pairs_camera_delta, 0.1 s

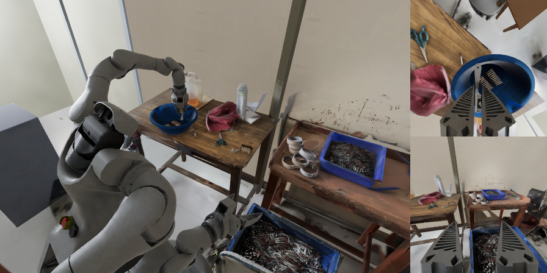R 165 277 834, 65 -11 75, 72 40 -56, 119. L -159 -160 1399, -4 56 83, -100 5 -8, 18. Camera 850, 0 -82 -58

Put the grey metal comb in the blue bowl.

L: position x=-25 y=+1 z=+27 rotation rx=+0.1 ry=+1.7 rz=+1.2 grip=-18
